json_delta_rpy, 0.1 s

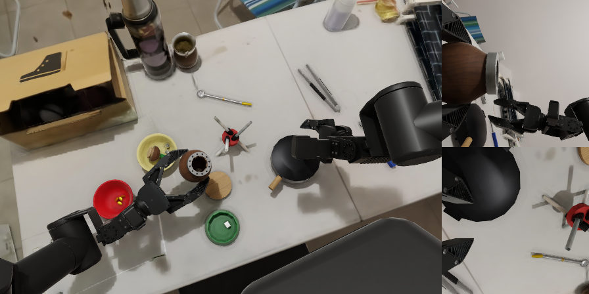R 361 -243 105, 47 9 -88, 85 -30 42, 49. L 363 53 160, 34 -94 4, -89 -33 -30, 80. Camera 166 63 862, 30 -10 -95, -32 -95 0

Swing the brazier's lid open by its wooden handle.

{"right": {"position": {"x": -9.7, "y": 10.1, "z": 0.8}, "rotation": {"roll": -2.4, "pitch": 0.1, "yaw": 3.3}}, "left": {"grip": 0.36}}
